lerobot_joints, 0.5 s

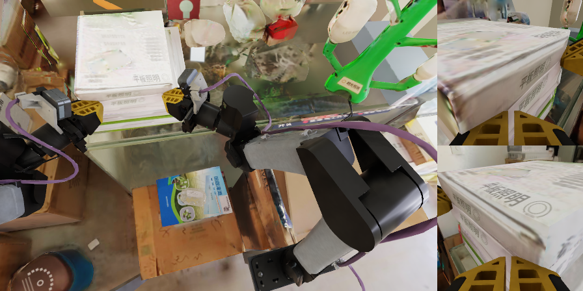R joints 18 107 43 59 -33 -2, 422 -31 163, 63 77 -7, 77 -63 -2, 0. L joints -1 104 39 59 50 3, 419 121 167, 62 -78 -6, -78 -62 1, 0. Camera 96 -22 615, 37 -20 -91, -23 -97 12
{"right_j1.pos": 17.5, "right_j2.pos": 106.8, "right_j3.pos": 43.3, "right_j4.pos": 58.8, "right_j5.pos": -33.0, "right_j6.pos": -1.7, "right_grip.pos": 0, "left_j1.pos": -1.5, "left_j2.pos": 103.9, "left_j3.pos": 39.3, "left_j4.pos": 59.5, "left_j5.pos": 49.9, "left_j6.pos": 2.8, "left_grip.pos": 0}

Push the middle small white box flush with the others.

{"right_j1.pos": 20.0, "right_j2.pos": 107.0, "right_j3.pos": 43.6, "right_j4.pos": 58.5, "right_j5.pos": -22.5, "right_j6.pos": -1.5, "right_grip.pos": 0, "left_j1.pos": -2.8, "left_j2.pos": 104.2, "left_j3.pos": 39.6, "left_j4.pos": 59.1, "left_j5.pos": 40.5, "left_j6.pos": 2.7, "left_grip.pos": 0}
